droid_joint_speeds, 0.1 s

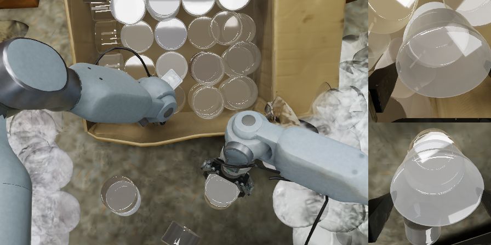R joints -21 52 -49 97 150 -3 75, 297 -99 135, -18 10 -98, -51 -86 1, 92. L joints 159 82 -65 -73 -123 28 -33, 538 121 121, 33 20 -92, -63 -68 -37, 93. Camera 103 4 1195, 33 0 -94, -1 -100 0

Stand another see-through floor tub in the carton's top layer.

[0.13, -0.08, 0.09, 0.34, 0.08, 0.20, 0.25, 0.25, -0.07, -0.04, -0.01, -0.09, -0.01, 0.02, 0.04, 0.00]
